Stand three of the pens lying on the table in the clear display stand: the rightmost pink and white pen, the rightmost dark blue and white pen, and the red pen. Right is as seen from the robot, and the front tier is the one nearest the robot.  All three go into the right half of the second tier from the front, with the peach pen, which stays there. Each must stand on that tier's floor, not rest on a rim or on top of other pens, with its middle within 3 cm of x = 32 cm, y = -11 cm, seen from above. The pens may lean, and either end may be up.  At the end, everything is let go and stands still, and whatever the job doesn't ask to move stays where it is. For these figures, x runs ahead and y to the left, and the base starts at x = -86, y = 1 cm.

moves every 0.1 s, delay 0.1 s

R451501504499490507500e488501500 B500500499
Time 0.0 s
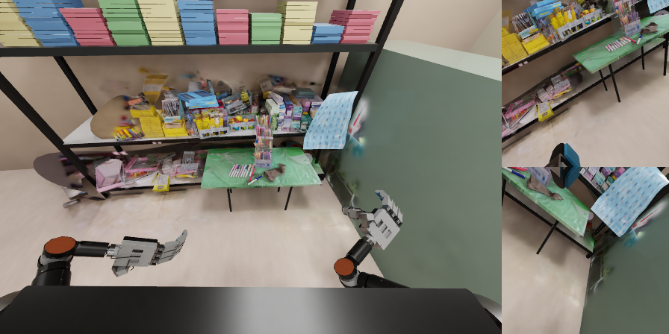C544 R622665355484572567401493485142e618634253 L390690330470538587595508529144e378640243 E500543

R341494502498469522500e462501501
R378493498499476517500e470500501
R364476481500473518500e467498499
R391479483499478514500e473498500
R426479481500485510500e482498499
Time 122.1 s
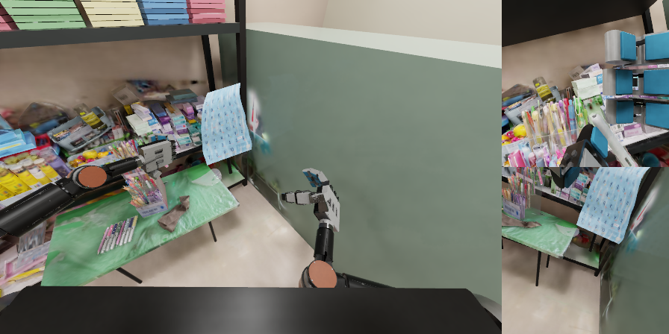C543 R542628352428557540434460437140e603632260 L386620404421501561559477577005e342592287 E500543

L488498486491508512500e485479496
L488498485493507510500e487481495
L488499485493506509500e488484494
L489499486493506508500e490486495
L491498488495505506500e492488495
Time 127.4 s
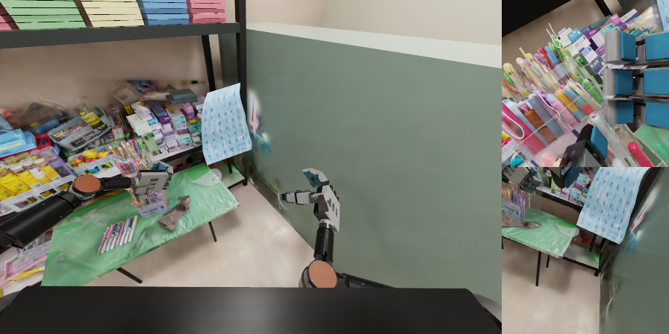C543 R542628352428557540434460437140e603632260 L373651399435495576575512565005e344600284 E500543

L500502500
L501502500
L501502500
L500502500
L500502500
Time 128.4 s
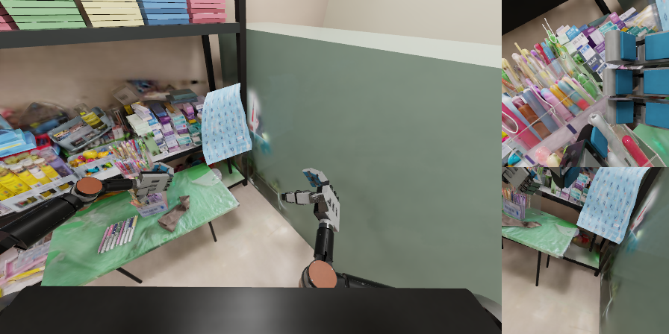C543 R542628352428557540434460437140e603632260 L373654399435495576575512565005e345601284 E500543

hold
hold
L500500500500500500517
L500500500500500500517
L500500500500500500506
hold
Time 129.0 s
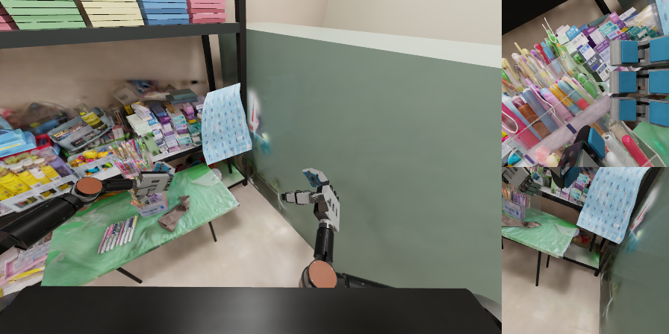C543 R542628352428557540434460437140e603632260 L373654399435495576575511565018e344601284 E500543

hold
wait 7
L501494498
L502488497
L502486497
L503486496
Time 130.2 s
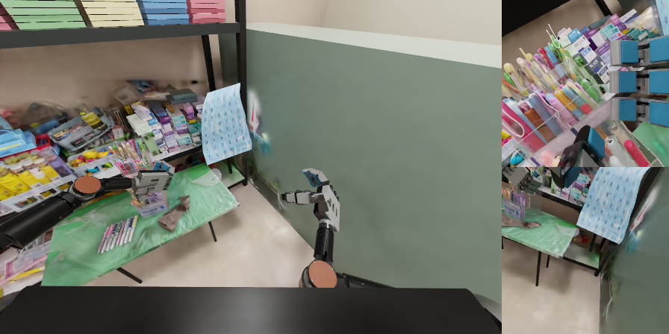C543 R542628352428557540434460437140e603632260 L374650398435495576575511565018e342599284 E500543

L503488497
L503489496
L505489494
L505489494
L505489494
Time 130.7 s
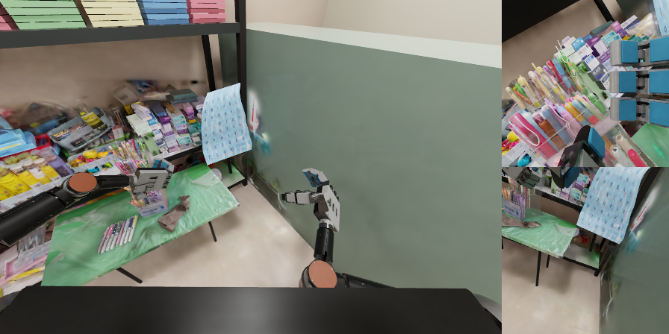C543 R542628352428557540434460437140e603632260 L376644395435495576575511565018e339595283 E500543

L505490494
L505490494
L506490493
L506490493
L506491493
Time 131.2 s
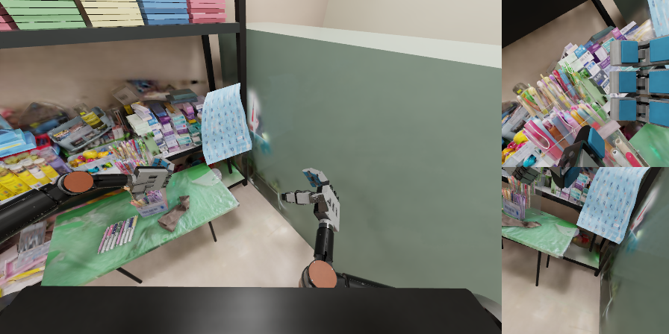C543 R542628352428557540434460437140e603632260 L379639391435495576575511565018e336590283 E500543

L506491493
L506491493
L507492492
L507492492
L507491492
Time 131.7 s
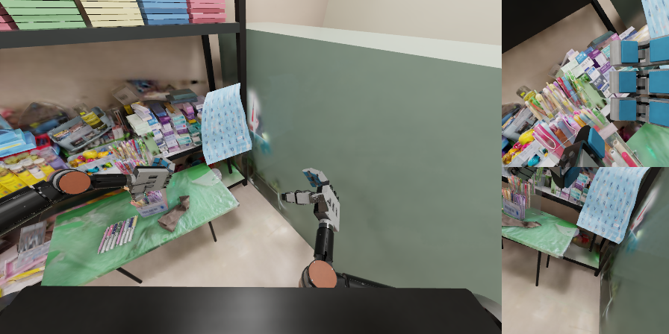C543 R542628352428557540434460437140e603632260 L383634387435495576575511565018e334587282 E500543

L506492493
L506492493
L507492492
L507492491
L507492491
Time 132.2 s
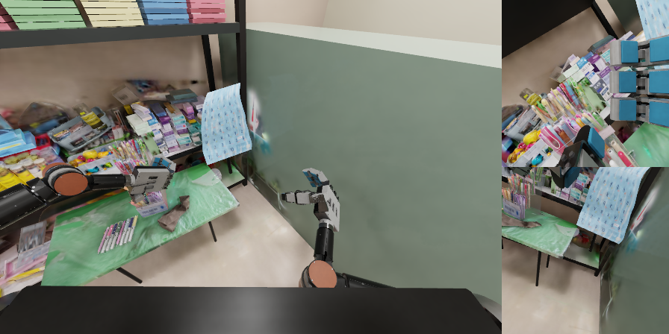C543 R542628352428557540434460437140e603632260 L386631383435495576575511565018e333584282 E500543

L507493493
L504496497
hold
hold
hold
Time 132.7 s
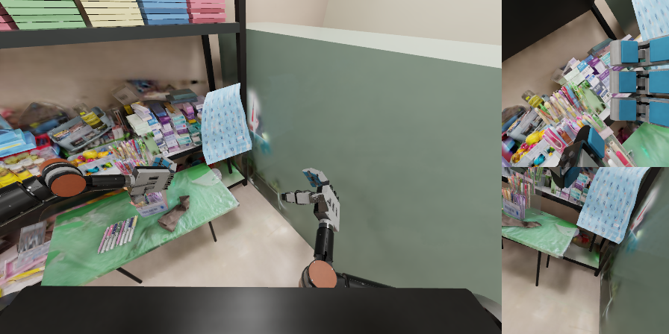C543 R542628352428557540434460437140e603632260 L388628380435495576575511565018e332582282 E500543

hold
hold
hold
hold
hold
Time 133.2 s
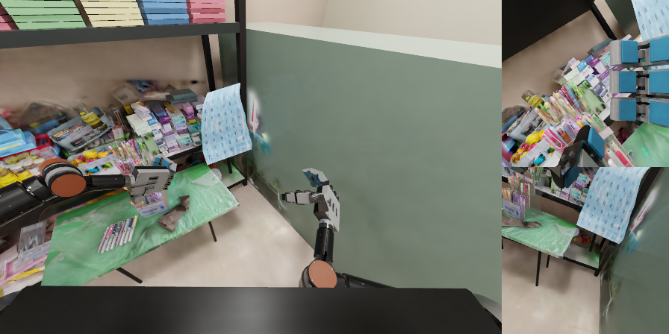C543 R542628352428557540434460437140e603632260 L388628380435495576575511565018e332582282 E500543

hold
hold
hold
hold
hold
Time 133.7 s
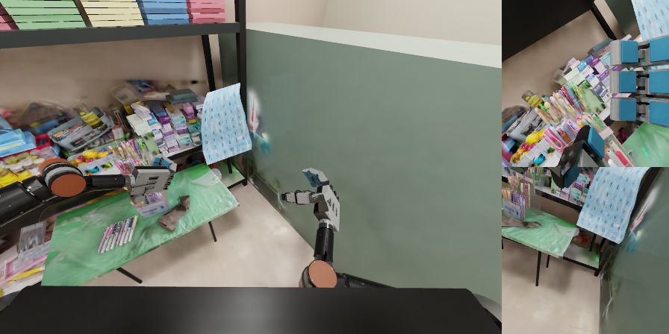C543 R542628352428557540434460437140e603632260 L388628380435495576575511565018e332582282 E500543

done
